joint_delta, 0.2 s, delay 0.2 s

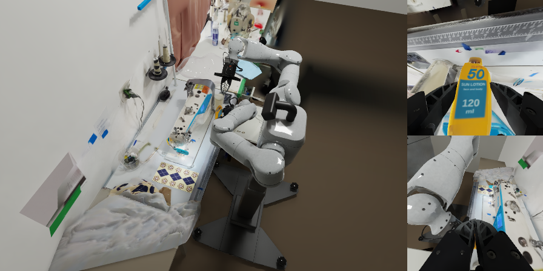R joints -133 -3 145 -105 45 7 89, 314 -268 309, -1 70 -71, 99 11 10, 0. L joints 13 -119 26 -74 50 24 -77, 340 -285 81, 70 -19 -69, 16 98 -11, 58. Camera 98 695 1250, 19 -55 -81, -94 -33 0

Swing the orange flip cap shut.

L552499481525576457475460
